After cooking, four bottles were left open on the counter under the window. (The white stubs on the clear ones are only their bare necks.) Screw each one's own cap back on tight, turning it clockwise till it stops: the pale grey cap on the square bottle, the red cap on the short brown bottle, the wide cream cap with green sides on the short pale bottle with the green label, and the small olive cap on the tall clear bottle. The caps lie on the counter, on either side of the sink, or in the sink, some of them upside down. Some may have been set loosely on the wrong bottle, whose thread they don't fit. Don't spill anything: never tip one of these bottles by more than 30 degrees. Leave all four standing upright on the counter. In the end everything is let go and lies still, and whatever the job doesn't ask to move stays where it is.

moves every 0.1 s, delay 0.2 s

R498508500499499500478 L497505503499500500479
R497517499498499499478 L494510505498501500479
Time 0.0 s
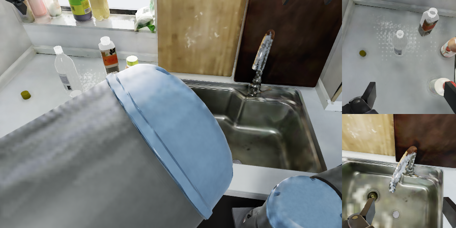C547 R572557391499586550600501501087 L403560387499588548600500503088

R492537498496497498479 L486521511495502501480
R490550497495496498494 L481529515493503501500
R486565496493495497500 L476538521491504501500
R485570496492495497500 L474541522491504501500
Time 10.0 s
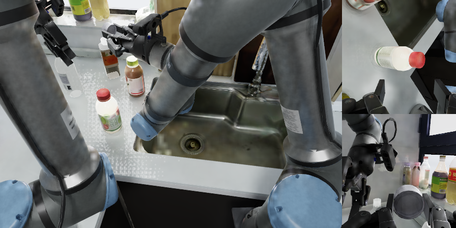C547 R449587420418493557558493581039 L423603404561568459547427450067

L526474535480499478500
L526478536480499478500
L523483534482499481500
L521486531484500483500
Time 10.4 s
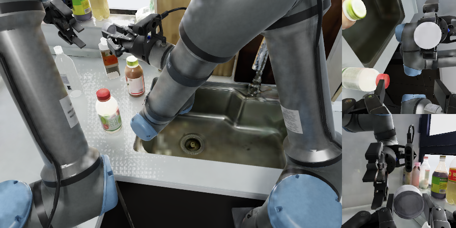C547 R449587420418493557558493581039 L433590418578532446521406474067

L515490521489500488500
L510494515493500492500
L504498506497500496500
L502500504
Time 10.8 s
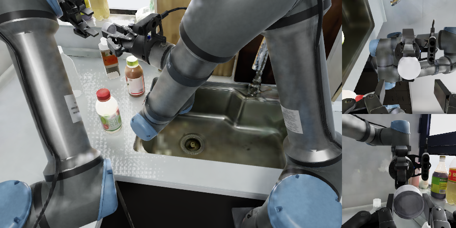C547 R449587420418493557558493581039 L439586426582511443505401488067

hold
hold
hold
hold
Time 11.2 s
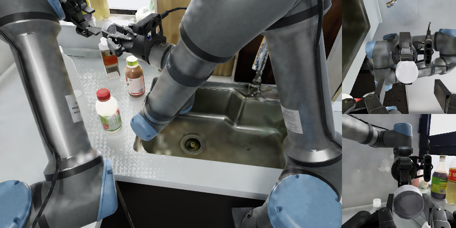C547 R449587420418493557558493581039 L440586427582507443502401490067

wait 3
L502500498500500500490
L504500496500500500490
L510501491500500500491
L514501489
L518501486
L518501485
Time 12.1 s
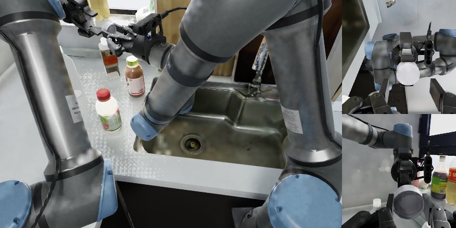C547 R449587420418493557558493581039 L443586425582507443502400491057

L517500486
L516500488
L512500492
L508500493
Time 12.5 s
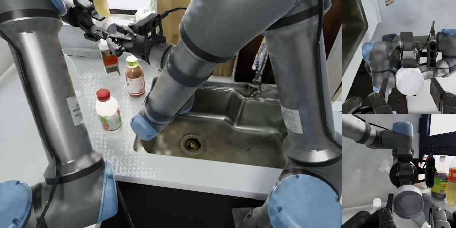C547 R449587420418493557558493581039 L448587421582507443502400490057

L503500497500500501460
L502499498500500501460
L501499499500500501460
L500499499500500500461
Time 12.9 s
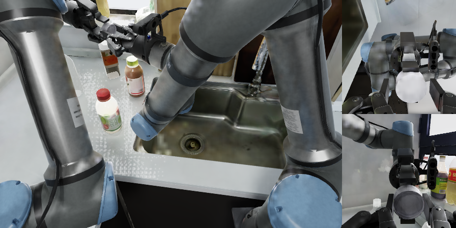C547 R449587421418493557558493581039 L451587419582507443502400491040

L500500499500500500461
L500500499500500500461
hold
R500500500500500501540
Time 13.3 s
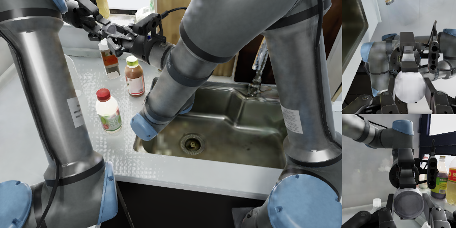C547 R449587420418493557558493581039 L451587419582507443503400491040

R500500500500500501540
R500500500500500500540
R500501500500500500540
R502501498500500500529 L497499502
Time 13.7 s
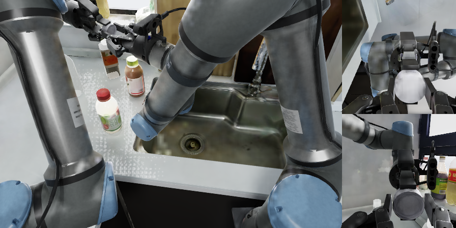C547 R450586420418492557558494581058 L451587419582507443502400491040

R505501496500500500515 L494499504
R512503491 L488500512504500504490
R518502487 L485503518507500508490
R517508496497498496500 L484507527514500516490
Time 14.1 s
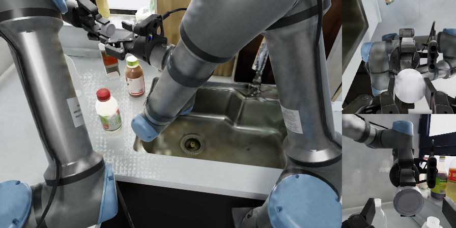C547 R451587419418492557558493581087 L449587420582509443503401490040

R512513508495497493500 L487510529518501522490
R502518523493496489500 L488511532522501526490
R496517529493496489500 L490509531523502526490
R491518536492494488500 L489509531523501526490
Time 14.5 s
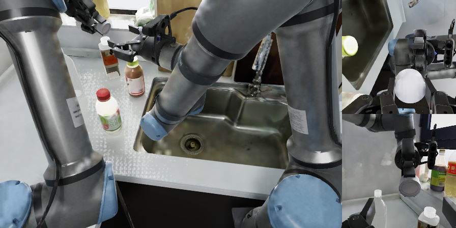C547 R455591420416501555555493583087 L444590430575540447527409470040

R490520538492494488500 L489509530523502526490
R489522540491493487500 L489510530522502527490
R489524540491493486500 L489510531521502526490
R489523540491492487500 L490509531521502527490
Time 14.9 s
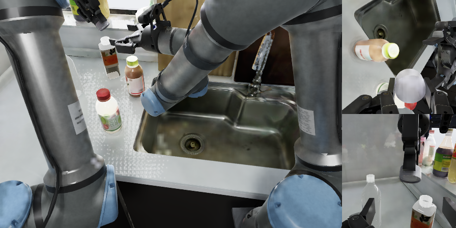C547 R451597434414520548547493588087 L440594441554575462553435446040

R489523540491491487500 L489509530521502526490
R489523539491491488500 L490509529521503526490
R490523538491492489500 L489510529520503526490
R489524529493494492500 L491513524516502522490
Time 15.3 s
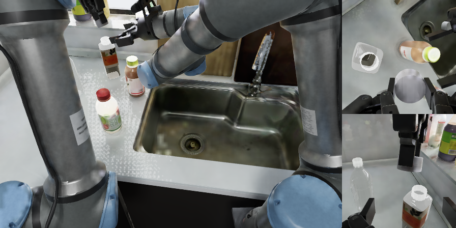C547 R447604446414536537538496592087 L436597451528594481567467433040

R489523522495495494500 L492517520513501518490
R491519511498497497500 L496517510507501509490
R494513507 L499514505503501504490
R498508502 L500507500
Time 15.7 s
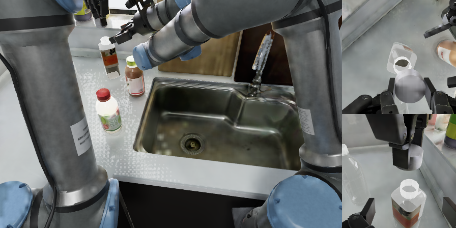C547 R443613456416548526530500595087 L433603460500600500569500428040

R499504501 L500503500
hold
hold
hold
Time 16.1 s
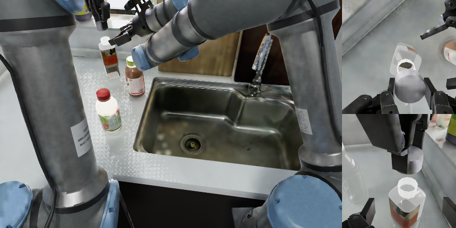C547 R442614457416548526530500595087 L433605460500600500569500428040

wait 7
R498503501 L500502501
R496506502 L500503501
R492513503 L500506501
R489518504500501500500 L500508500
R486524505 L500511500
R485525506 L500512500
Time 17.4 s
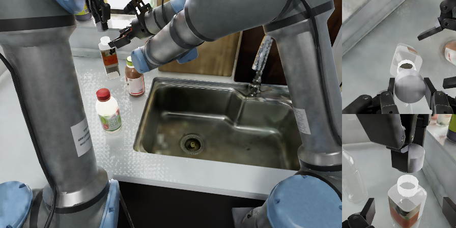C547 R440619458416548527530500595087 L432607460500600500569500428040

R484526507 L500512500
R484526507500501500500 L500512500
R485523506 L500510500
R487520505 L500509500
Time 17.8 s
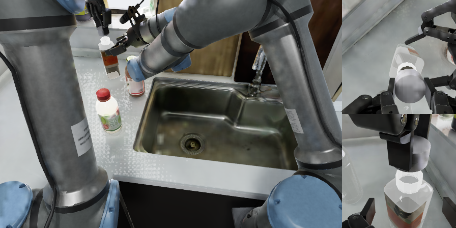C547 R435627459417548527531500595087 L432610460500600500569500428040

R491514504 L500506500
R494510503 L500505500
R497504501500500500460 L500502500
R498501501500500500460
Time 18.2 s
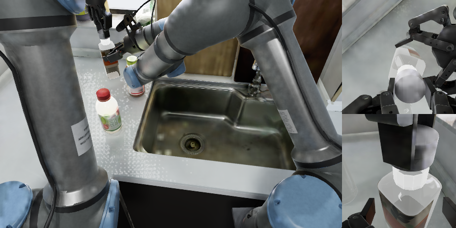C547 R431635461417548528532500595087 L432614460500600500569500428040

R499499500500500500460
R499499501500500500460
R499499500500500500460
R499499500500500500460
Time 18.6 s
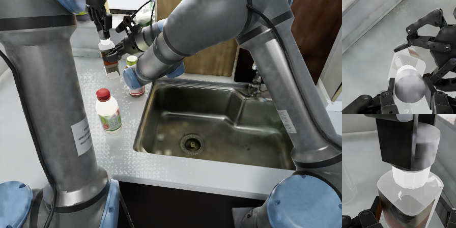C547 R431635461417548528532500595071 L432614460500600500569500428040

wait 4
L499501501
hold
L499503501
L499505501
L499508501
L500509501
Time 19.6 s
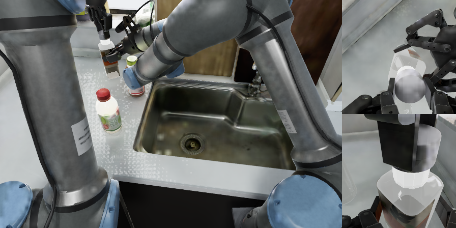C547 R431635461417548528532500595071 L432615460500600500569500428040

L500509500
L500508500
L500505500
L500502500
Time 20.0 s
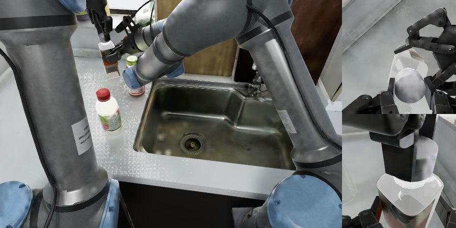C547 R431635461417548528532500595071 L432617460500600500569500428040

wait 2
L500502500
L500503500
L500504500500504500490
L500503500500509500490
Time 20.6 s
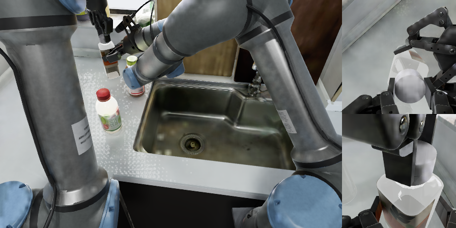C547 R431635461417548528532500595071 L432618460500600500569500428040

L500503500500519500490
L500503500500527500490
L500503501500532500490
L500503501499532500490
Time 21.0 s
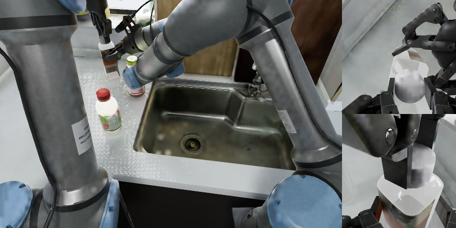C547 R431635461417548528532500595071 L432619460500600500553501415040

L500503501499531500490
L500502501500531500490
L500502501500531500490
L500502501500532500490
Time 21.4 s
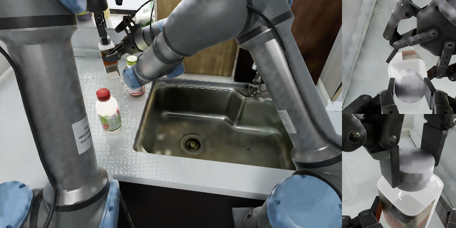C547 R431635461417548528532500595071 L432620461500600500516500401040

L500501500500532500490
L500502500500532500490
L500502501500531500490
L500502501500531500490
